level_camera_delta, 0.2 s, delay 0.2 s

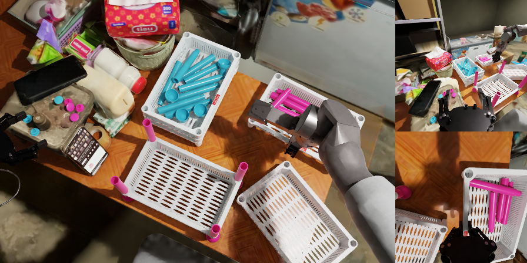R 249 955 309, 1 98 17, 51 -15 85, 12. L -335 710 256, 74 26 62, 64 0 -77, 70. Camera 1018, 0 94 34, 100 0 0

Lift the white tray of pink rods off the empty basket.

R499516501500499500488
